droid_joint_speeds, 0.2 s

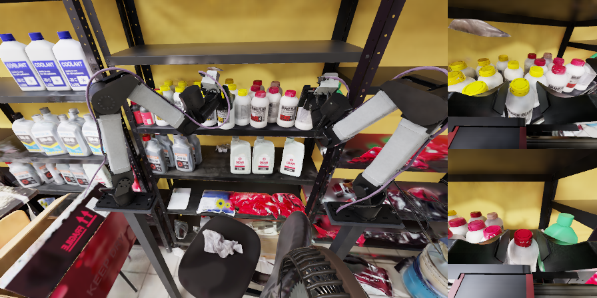R joints 32 84 26 85 31 -14, 373 -282 157, 92 -4 39, -4 -100 -1, 63. L joints -51 99 49 67 -24 7, 367 63 151, 87 -42 27, -44 -90 1, 66. Camera -416 -8 443, 80 9 -59, 9 -100 -3

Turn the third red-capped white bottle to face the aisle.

[0.00, 0.02, -0.01, 0.04, 0.01, -0.01, 0.26, 0.00, 0.00, 0.00, 0.00, 0.00, 0.00, 0.24]
